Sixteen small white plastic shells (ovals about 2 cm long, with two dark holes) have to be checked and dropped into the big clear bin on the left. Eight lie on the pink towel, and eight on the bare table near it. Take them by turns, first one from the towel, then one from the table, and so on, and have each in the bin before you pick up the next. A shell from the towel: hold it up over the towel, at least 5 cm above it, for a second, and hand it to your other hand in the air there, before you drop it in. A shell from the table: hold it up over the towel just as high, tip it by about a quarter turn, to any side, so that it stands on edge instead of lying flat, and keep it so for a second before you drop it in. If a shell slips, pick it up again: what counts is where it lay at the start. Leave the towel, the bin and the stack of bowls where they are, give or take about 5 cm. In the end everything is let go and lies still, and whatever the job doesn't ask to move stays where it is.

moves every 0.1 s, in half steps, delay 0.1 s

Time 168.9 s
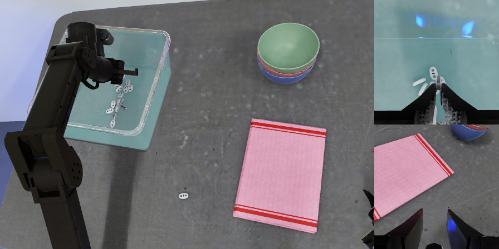C561 R564675304469563571578474557025 L429699396512589545597498477005

R514510497496508496500 L495524512500500504517
R514510497496508496500 L496512504500500504517
R516510497496508496500 L495490488498502502517
R514510497496508494500 L495472476496502502506
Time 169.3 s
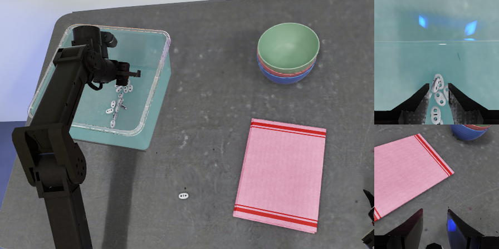C561 R564675304469563571578475557025 L428701398511588546597500477022

R514510499498506496500 L509432441496514506500
R512508499498506496500 L522402415498524508500
R510508500498506496500 L543394396498538510500
R508508498498504496500 L559404387499546512500
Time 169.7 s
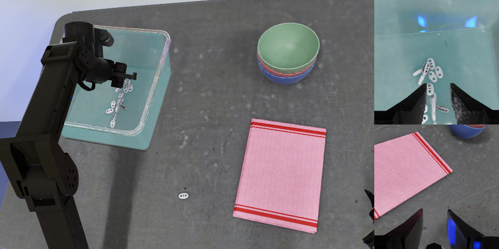C561 R564675304470563571578474556025 L433681383514588545592505462025

R512508499498506496500 L570420379497552512500
R512508499498506496500 L574424374497552512500
R512508499498506496500 L578440370495554514500
R512508499498506496500 L582458364493556518500
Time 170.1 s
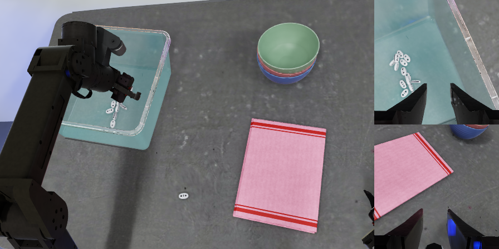C561 R564675304470563571578474556025 L449667360521590539574512434025

R512508499498506496500 L578506362485558523500
R512508499498506496500 L570542363479556529500
R510506500 L558580371476554533500
R506504500 L550596379476554533500
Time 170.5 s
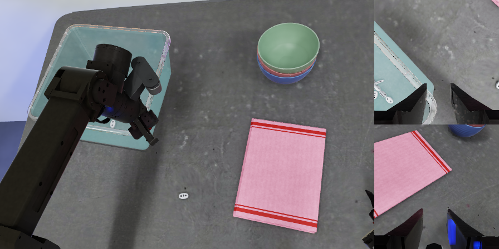C561 R565675304472564572579473555025 L462673338518595523547513412025

R502504498 L541608390475552531500
R502504498 L537612398475550529500
L524604419479542525500
L513598435483534521500
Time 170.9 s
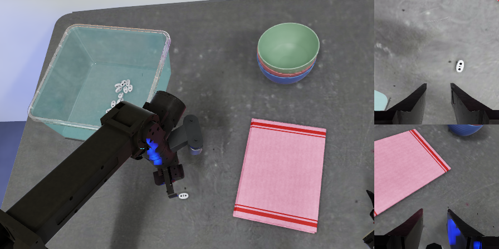C561 R566676304472564572579473555025 L471694319505600504515503401025

L502570462491520512500
L499546480496510506500
L496520494
L494510494
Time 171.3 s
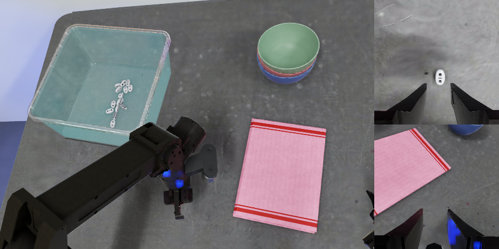C561 R566676304472564572579473555025 L472704314501600501506501400025

L492504492
L492502490
L492502492
L492502492
